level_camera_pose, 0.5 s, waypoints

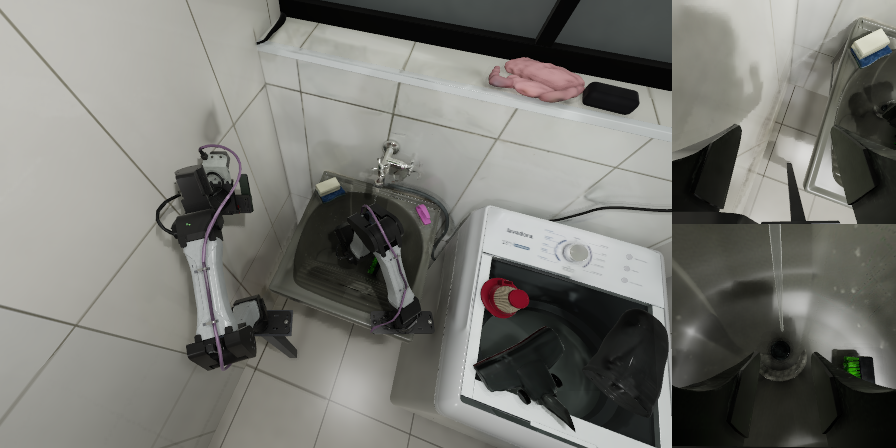R 122 1072 548, 42 53 74, 87 0 -49, 49. L -285 667 471, 2 53 84, 100 -1 -1, 87. Camera 985, 0 87 50, 100 0 0
R531768387542553574587500451049 L429667368502553584600499499087

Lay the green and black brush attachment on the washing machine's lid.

R535766366538581546588484456062 L429667368502553585600499499087
